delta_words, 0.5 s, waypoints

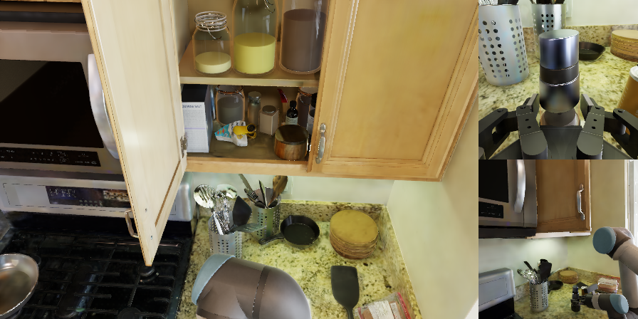R 42 1084 708, 24 33 91, 97 0 -25, 52. Camera 1166, 0 60 80, 100 0 0

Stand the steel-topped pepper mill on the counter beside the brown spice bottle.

R down 2 tipaway 0 close 40
